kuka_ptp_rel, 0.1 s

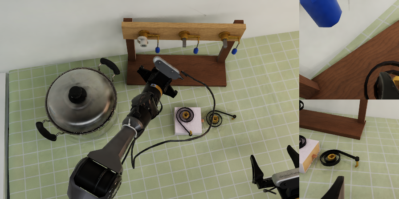R joints 7 -1 1 -6 23 2, 172 -289 153, 94 5 -34, 9 -99 8, 100. L joints -38 125 -91 57 10 -36, 503 -33 92, 71 -36 -61, -63 -72 -30, 20. Camera 95 74 987, 33 -5 -94, -15 -99 0

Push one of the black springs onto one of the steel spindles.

L: PTP_REL {A1 0.34, A2 -0.73, A3 0.71, A4 0.15, A5 -2.14, A6 3.25}
L: GRIP(0.0)
